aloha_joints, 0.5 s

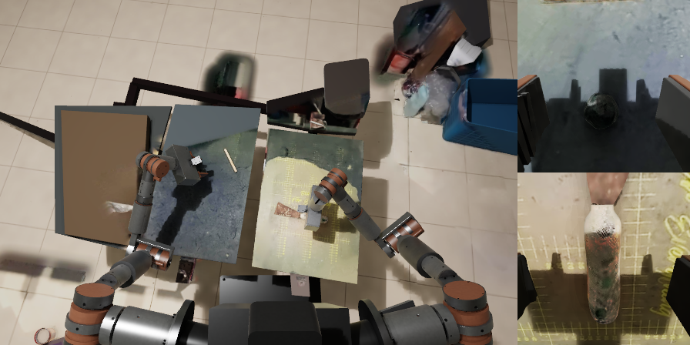R joints -62 86 60 -100 21 121 -30, 346 -152 59, -1 -1 -100, 98 -20 -1, 72. L joints -109 -88 95 -101 -29 96 40, 533 272 75, 21 -48 -85, -92 -40 0, 56. Camera 79 33 1346, 32 1 -95, -1 -100 -1
[-1.902, -1.536, 1.663, -1.766, -0.500, 1.675, 0.699, 0.78, -1.090, 1.499, 1.055, -1.749, 0.365, 2.106, -0.527, 1.00]

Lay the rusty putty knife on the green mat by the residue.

[-1.902, -1.536, 1.663, -1.766, -0.500, 1.675, 0.699, 0.78, -1.114, 1.480, 1.043, -1.733, 0.365, 2.051, -0.555, 0.80]
